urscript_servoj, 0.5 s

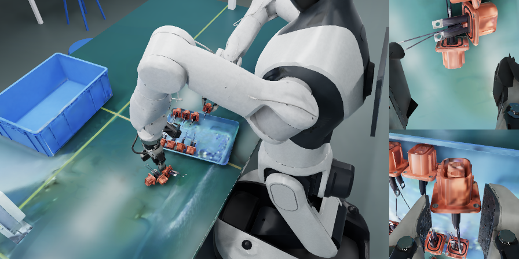R joints 6 -54 -28 -115 143 9 -59, 346 -90 89, 23 9 -97, -95 -20 -25, 38. L joints -38 -70 80 -101 31 -23 -6, 376 282 98, 1 0 -100, -96 27 -1, 64. Camera -48 752 980, 32 -58 -75, -88 -48 0
servoj([0.1014, -0.9443, -0.4938, -2.0073, 2.4937, 0.1559, -1.0266]) # right
rq_move(174) # right
servoj([-0.6626, -1.2254, 1.3934, -1.7658, 0.5418, -0.4072, -0.0966]) # left
rq_move(119) # left

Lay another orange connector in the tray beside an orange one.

servoj([0.0861, -0.9796, -0.4838, -1.9703, 2.5166, 0.1549, -1.0267]) # right
rq_move(203) # right
servoj([-0.6304, -1.1899, 1.4122, -1.7033, 0.5856, -0.4375, -0.0228]) # left
rq_move(122) # left
